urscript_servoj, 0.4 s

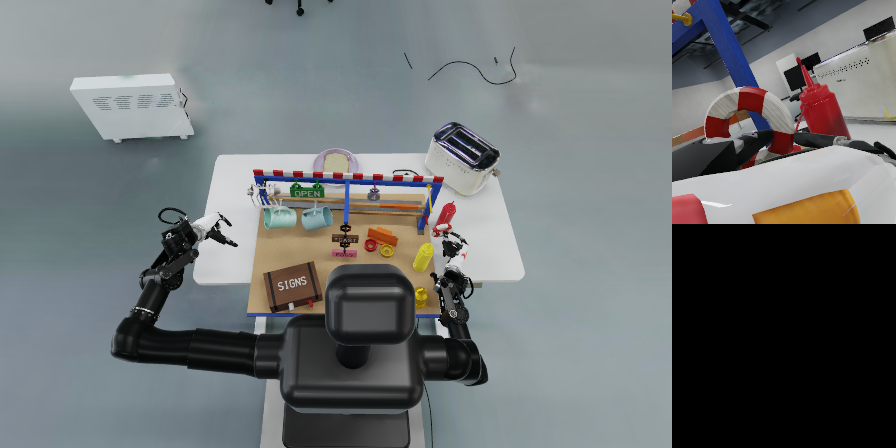R joints 5 -11 83 97 -62 -44 -30, 487 -356 141, 95 24 19, 30 -86 -40, 16, tips -44 122 187, -51 169 198, -51 123 149, -71 125 142, -93 128 136. L joints -56 87 -35 -99 43 -29 28, 381 373 270, 4 -73 -68, 85 38 -37, 89, tips -1 111 174, -4 221 177, 17 140 131, 32 150 122, 53 158 115. Camera -172 33 1299, 51 1 -86, 3 -100 0
servoj([0.0870, -0.1838, 1.4476, 1.6986, -1.0802, -0.7739, -0.5276]) # right
rq_move(211) # right
set_thumb([-0.044, 0.122, 0.187]) # right
set_index([-0.051, 0.169, 0.198]) # right
set_middle([-0.051, 0.123, 0.149]) # right
set_ring([-0.071, 0.125, 0.142]) # right
set_little([-0.093, 0.128, 0.136]) # right
servoj([-0.9857, 1.5237, -0.6072, -1.7248, 0.7444, -0.5139, 0.4857]) # left
rq_move(11) # left
set_thumb([-0.001, 0.111, 0.174]) # left
set_index([-0.004, 0.221, 0.177]) # left
set_middle([0.017, 0.140, 0.131]) # left
set_ring([0.032, 0.150, 0.122]) # left
set_little([0.053, 0.158, 0.115]) # left

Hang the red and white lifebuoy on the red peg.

servoj([0.1210, 0.0034, 1.5043, 1.5515, -1.0977, -0.6746, -0.3714]) # right
rq_move(255) # right
rq_move(0) # left
set_index([-0.004, 0.221, 0.178]) # left
